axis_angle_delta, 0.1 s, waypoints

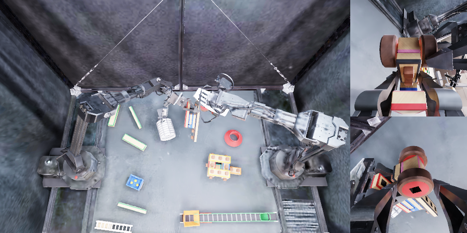R 239 -101 193, 36 13 -92, -46 -83 -30, 51. L 234 -67 150, -51 -80 -32, -55 2 84, 31. Camera -188 18 1056, 40 2 -92, 0 -100 -2

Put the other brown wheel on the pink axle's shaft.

right position: 0.3 0.0 -0.3; rotation: -0.05 0.21 -0.98 0.1; gripper: 1.0
left position: -0.3 -0.2 0.1; rotation: -0.79 0.20 -0.58 0.5; gripper: 0.0
